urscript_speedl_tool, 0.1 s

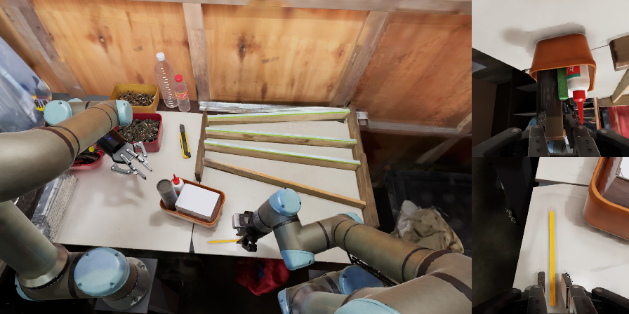R 23 976 284, -37 93 -3, -7 0 100, 22. L -292 833 461, 75 41 -53, 59 -3 81, 26. Camera 1007, 1 85 53, 100 -1 0

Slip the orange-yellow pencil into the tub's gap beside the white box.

speedl(in_tool([-0.009, -0.005, 0.026, 0.00, 0.00, 0.00]), a=5) # right
rq_move(191) # right
speedl(in_tool([-0.112, -0.109, -0.192, 0.00, 0.00, 0.00]), a=5) # left
rq_move(180) # left
